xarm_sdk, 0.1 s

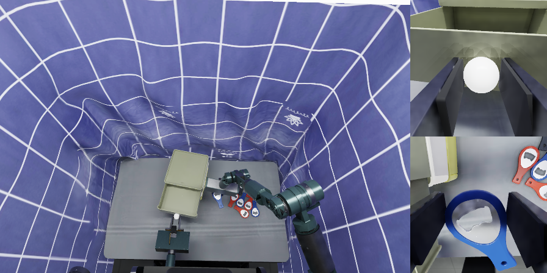R 419 -77 225, 8 9 -99, -15 -98 -10, 48. L 293 128 179, 97 -3 -25, -3 -100 0, 27. Camera 74 -3 1414, 49 0 -87, 2 -100 1
right.set_servo_cartesian([419.0, -77.2, 225.1, -174.3, -3.8, -9.2])
right.set_gripper_position(510)
left.set_servo_cartesian([293.2, 128.2, 179.3, -179.6, -75.8, -2.1])
left.set_gripper_position(287)

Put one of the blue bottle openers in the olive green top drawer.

right.set_servo_cartesian([415.4, -19.0, 250.5, -173.1, -4.9, -5.3])
right.set_gripper_position(53)
left.set_servo_cartesian([293.4, 128.5, 179.3, -179.6, -75.8, -2.0])
left.set_gripper_position(0)
